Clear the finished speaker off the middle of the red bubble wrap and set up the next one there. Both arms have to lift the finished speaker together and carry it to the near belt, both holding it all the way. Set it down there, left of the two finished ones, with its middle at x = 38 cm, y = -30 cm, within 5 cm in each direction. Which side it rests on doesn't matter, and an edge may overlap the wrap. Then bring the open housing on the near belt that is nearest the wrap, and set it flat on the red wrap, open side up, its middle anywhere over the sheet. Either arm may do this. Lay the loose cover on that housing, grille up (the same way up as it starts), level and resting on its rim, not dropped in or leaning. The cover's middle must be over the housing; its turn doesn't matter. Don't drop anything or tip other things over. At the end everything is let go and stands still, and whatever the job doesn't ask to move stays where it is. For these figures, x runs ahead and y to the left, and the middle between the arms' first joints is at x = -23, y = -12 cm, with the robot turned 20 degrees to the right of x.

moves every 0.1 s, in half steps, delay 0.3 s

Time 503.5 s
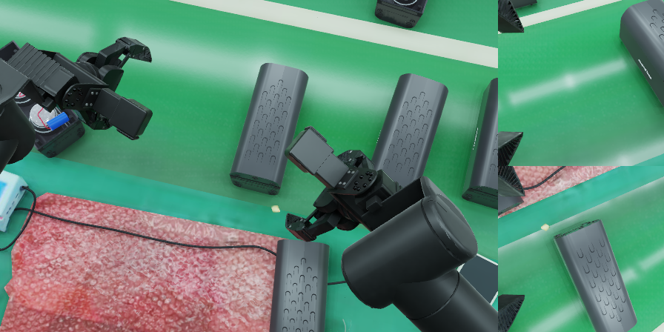C571 R521719315471589534564492576108e579666230 L446720362528587540450549429109e399654258

R505484466489532496500e509466527 L447504502504504522500e481484498
R504482456487538496500e495488515 L449504500504504522500e481484498
R504480450485544497500e491502506 L437504502507504527500
R502484457485536499500 L449504502506502521500
R503490453483538497500 L451506502504502522500
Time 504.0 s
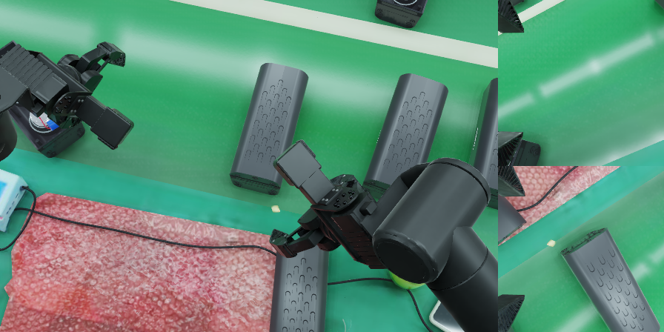C571 R519721308476591533575496566108e581662233 L432722363510590543438540432109e395652257

R500498449484538499500e524488495 L437508500505504525500
R500508457485528499500e534478497 L441506500504502522500
R508506468491520494500 L445510501504502518500
R498500470493522497500 L439516500503504516500
R493502465492520500500 L430518498503502516500
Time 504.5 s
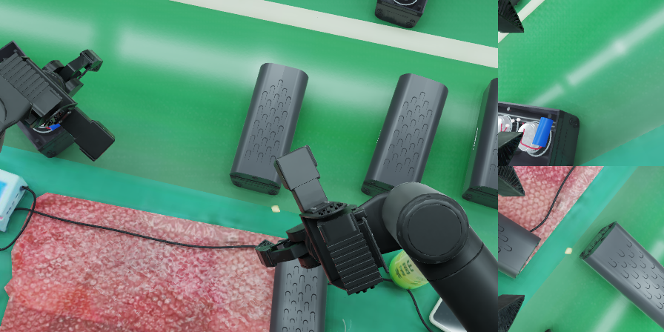C571 R518719298485595528591501542108e581662232 L417724363492588548429528436109e392650255

R493506454487526498500e519488494 L432522497502500512500
R494504450485532499500e522486496 L442528495
R498508447487532496500 L460518494
R495512442487532496500 L483506497
R496524438489526498500e524480495
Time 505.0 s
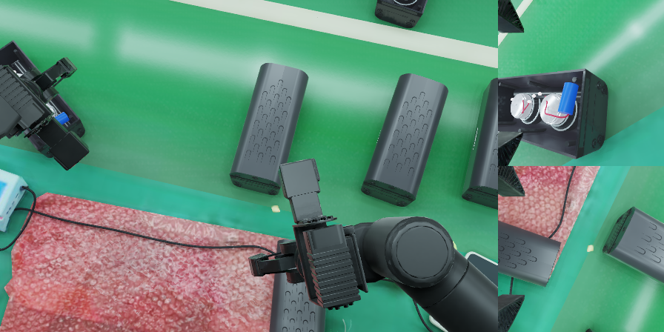C571 R518720289493597521598502520108e585661230 L403728364482584551424521438109e389649254

R502526451493520497500
R502526459493516497500
R499522464494512499500
R501520473496506501500
R502518481e514478507
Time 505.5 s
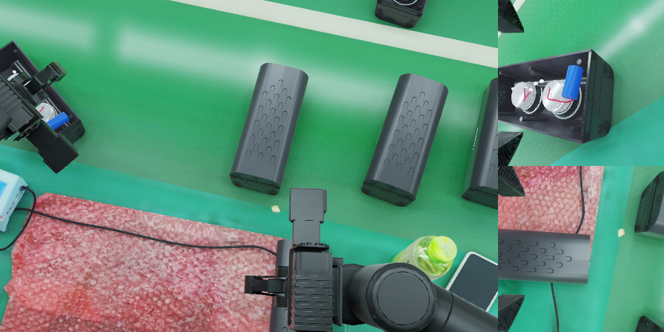C571 R517724276500599513600501495108e590658228 L399729363482585550425521438109e389648253

R501516485e515470515
R505510493
R502510491
R500510492500502500500
R500512490e507476515
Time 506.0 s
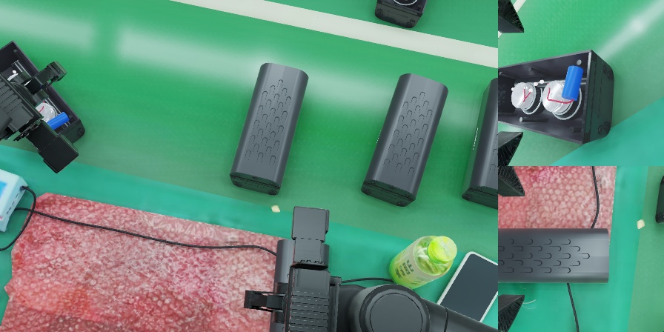C571 R518730270500599511600501490108e592656228 L399729363482585550425521438109e389648253

R498510490e508470519
R504500499
hold
hold
hold
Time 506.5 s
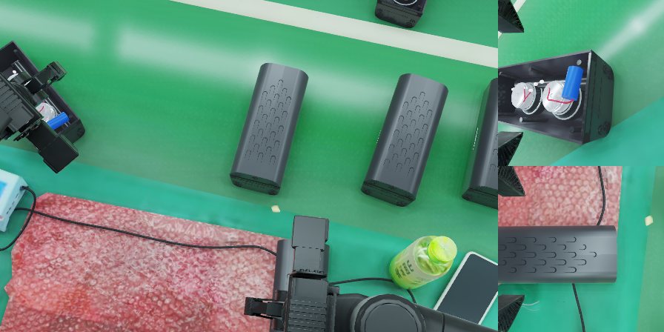C571 R518732268501599510599500489108e593653230 L399729363482585550425521438109e389649253

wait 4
R505518507 L487514496500498500500
R511534514 L472526493500494500500
R515546513 L472538502498494502500
R507544507e492496512 L484538511
R504534501e493492514 L495526513
R505524503 L490518512
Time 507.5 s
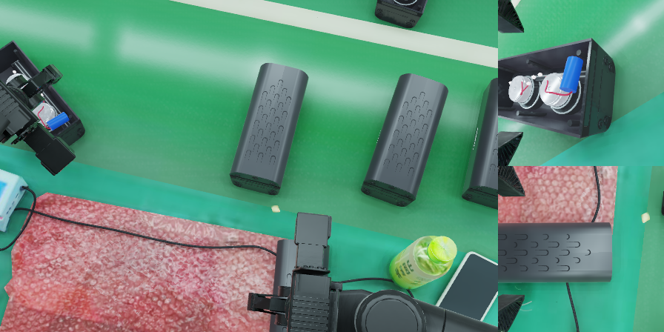C571 R519737271500599511599501489108e593653230 L395734363480584550426520436109e390649254

R503522504 L493516514
R500522500 L496516511
R500520498 L496512511
R500514498 L495508507
R500514498e494494511 L495506507
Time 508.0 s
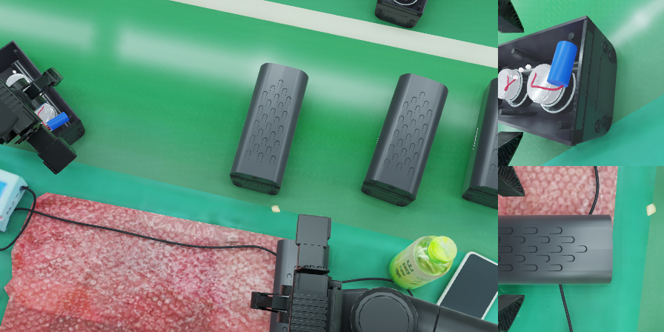C571 R520743272500599511599501489108e592653231 L394740365480585549426520436109e395651257

R499516496e492494512 L498508509
R502514500 L498510509
R500512502 L497508507
R500506502 L497502505
hold
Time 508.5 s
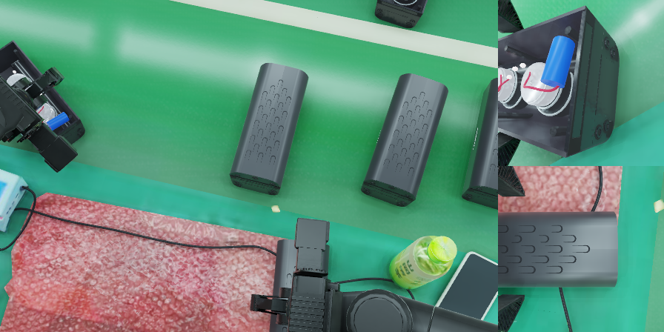C571 R520747271500599510599501489108e591653232 L393742367480585549426520436109e399652259

hold
hold
hold
R500504498500498498460 L500498500502500500460
R500508498500498498460 L500498500500500500460
R500506498500500498460 L501484496500500500460
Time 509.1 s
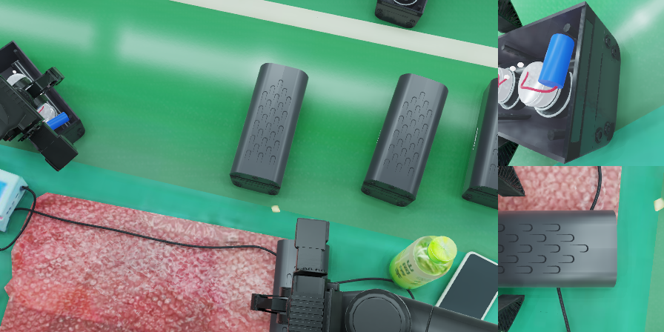C571 R520748271500599511599501489108e591653233 L393743368480585549426520436109e400651260

R500502500500500500460 L505466493500500500460
R502484500500500500460 L509438492502498498460
R502466500500500500460 L515420491504498497460
R501448506 L528412478504504499490
R499440515 L542412463502508500490
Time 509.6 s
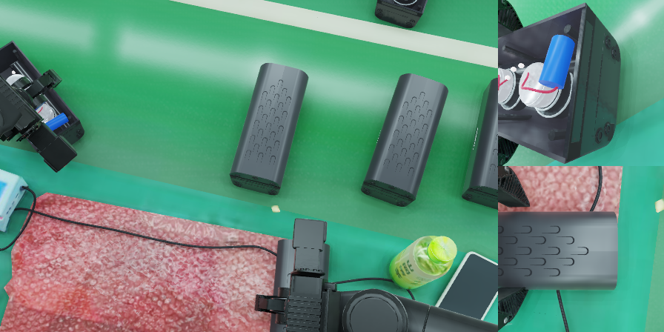C571 R520748271501599510599500490091e591652233 L394738365480585548426519435096e395650257

R502446518e509466516 L550438455502512500490
R502452520e507464517 L552462453504512499490
R506458519 L551480447502512500490
R506460519 L551488447500514498490
R504462522 L549494449502514498490
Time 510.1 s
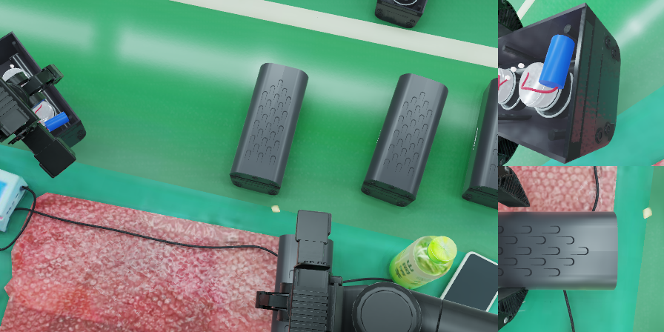C571 R520737272501600510599500490091e593648234 L402722357482585550423520439096e383646249

R505460525 L549496447502512500490
R504474518e501468516 L531496469502508500490
R504476520e502464518 L530498467500508500490
R506474521502498498490 L536496458502510502490
R505468527 L553498447500514500490
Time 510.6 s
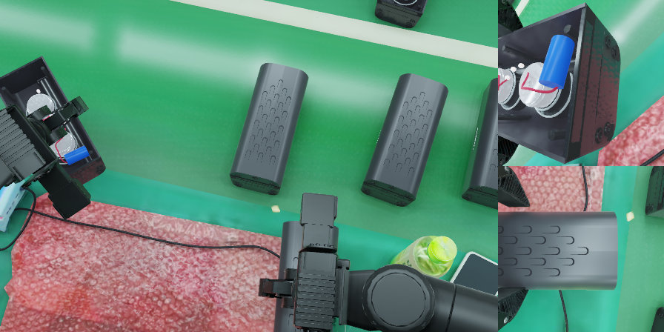C571 R521729275501599510599500490091e594643236 L414721344489585552417520448096e377644242

R504478520 L532500467500508500490
R500488512 L529498470502508500490
R501496504e500480508 L538496458502510500490
R500496502e498476511 L554498444500514500490
R501496504 L532498467500508500490
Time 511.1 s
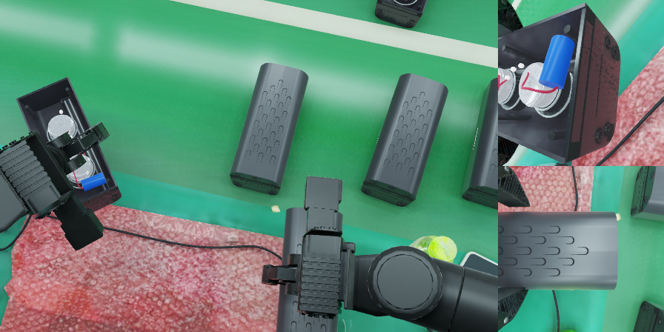C571 R522724279501599511600500490091e594637239 L423721334493585553412520456096e374643238

R498496502 L530498467500508500490
L536496458502510500490
L552498445502514498490
Re498480509 L530498465500508498490
Re498478509 L530498467500508500490
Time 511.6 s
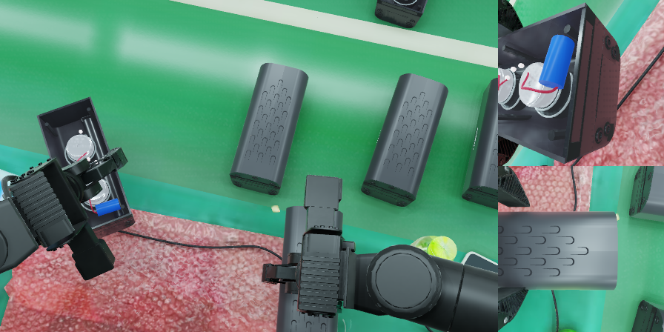C571 R522724280501599511600500490091e594634240 L432722325497585553409520464096e373643236

R503498504 L539498460502510502490
L556500444500514498490
L536498464500508498490
L532496467502508500490
L540496457502510500490
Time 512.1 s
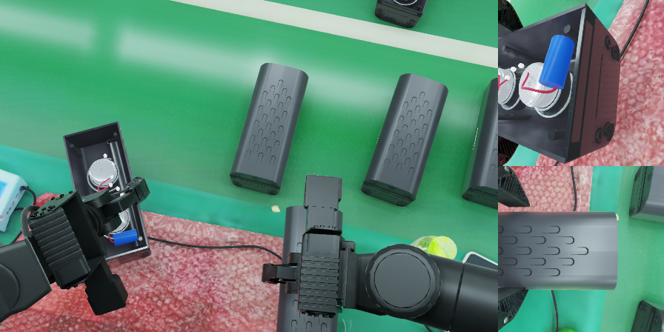C571 R522724280501599511600500491091e594632241 L442722313503585553406520473096e372644234

Re497482507 L556500442500514498490
Re497482507 L534498467500508498490e504516491
L534498467500508498490e504518491
L541496459502510500490
L556498442500514498490
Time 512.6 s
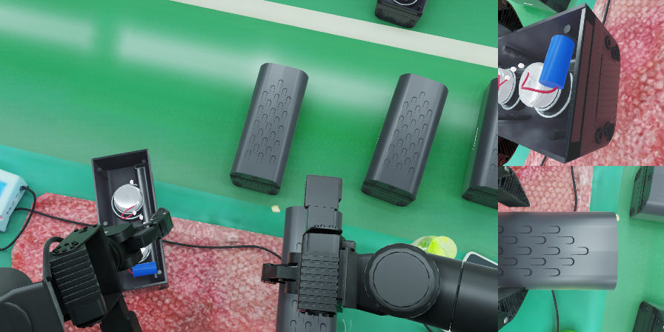C571 R522724280501599511600500490091e594631242 L452723303508585552404520482096e373646233

L535500462500510498490
L534498467500510498490
L542498457502510500490
L556498442500514498490
Re497486505 L535498462500508498490
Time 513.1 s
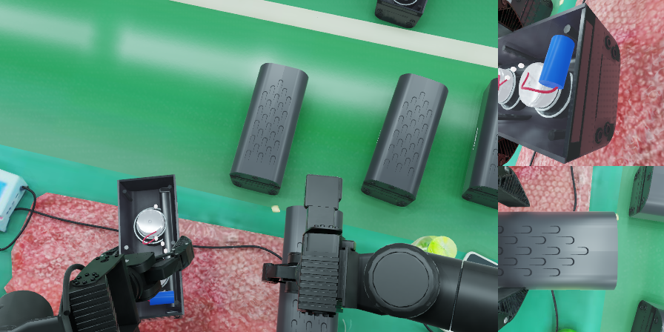C571 R522724280501599511600500491091e594630242 L461724293512585552402520490096e374650231

Re497484505 L532500467500508498490
L542504457500510500490
L556506442500514498490
L549522447500512498490
L538538458500510498490
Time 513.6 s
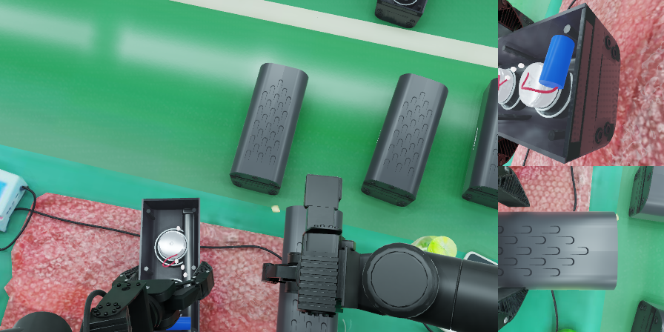C571 R522723280501599511600500491091e593628243 L471725282517585550402519500096e378656230

L529542464498508498490
L518524478
L510520490e509518486
L507524496
L505526495
